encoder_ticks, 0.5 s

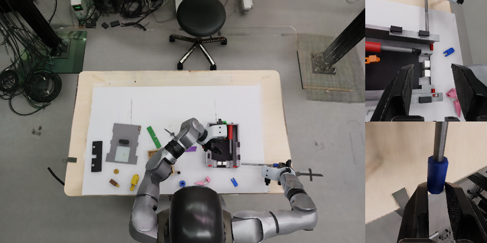R joints -22 -78 69 22 4 2 1, 214 -391 31, 49 -19 -85, 86 -4 50, 16. L joints -73 3 -42 40 -9 44 -72, 268 -120 158, -27 -68 -68, -95 7 31, 39. Camera 65 38 1115, 31 -1 -95, -1 -100 1
1802,1163,2831,2300,2098,2074,2054,16,1223,2086,1576,2507,1948,2546,1233,39

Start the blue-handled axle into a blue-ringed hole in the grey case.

1800,1203,2834,2346,2088,2072,2044,0,1222,2087,1576,2507,1948,2546,1233,39
